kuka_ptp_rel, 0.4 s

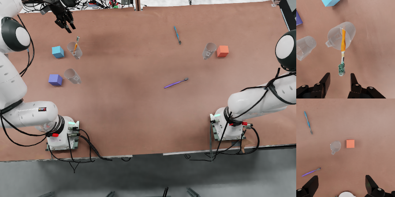R joints 0 -3 -6 -85 0 79 -1, 505 -569 531, -6 0 -100, -8 -100 1, 89. L joints 3 34 -6 -79 -12 90 -72, 602 448 222, -38 -26 -88, 89 -36 -28, 42. Camera -206 -13 1103, 32 -1 -95, -6 -100 0

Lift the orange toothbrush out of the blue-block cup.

L: PTP_REL {A1 -0.79, A2 -1.44, A3 -0.15, A4 -6.37, A5 0.22, A6 5.61, A7 0.43}
L: GRIP(41.6)
